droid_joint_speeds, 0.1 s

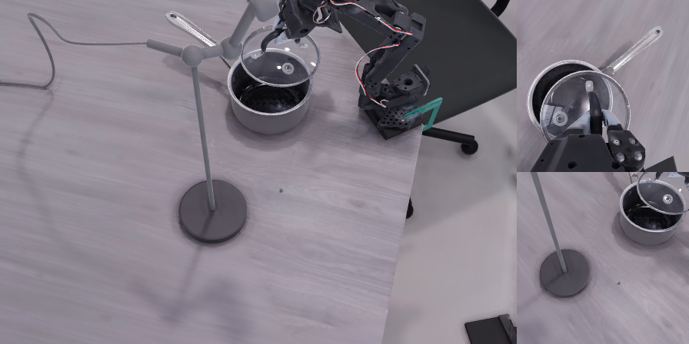R joints 39 -23 0 85 -56, 155 -143 166, 35 -31 -88, -21 -95 24, 9. Camera 529 541 990, -23 -46 -86, -90 44 0

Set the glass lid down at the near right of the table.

[0.95, -0.05, 0.00, 0.07, 0.04, 1.00]
